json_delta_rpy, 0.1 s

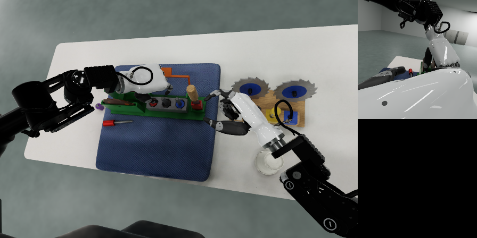R 374 -79 252, -5 100 5, 99 4 17, 40, tips -36 116 223, -29 171 204, -40 120 159, -60 125 150, -80 130 142. L 433 75 151, -22 -18 -96, 65 -76 -1, 29, tips 36 123 223, 32 168 208, 41 123 159, 61 128 151, 82 135 145. Camera 228 -136 745, 22 23 -95, 14 -97 -20

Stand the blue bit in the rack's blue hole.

{"right": {"grip": 0.47}, "left": {"position": {"x": 0.3, "y": 0.4, "z": 4.0}, "grip": 0.36}}
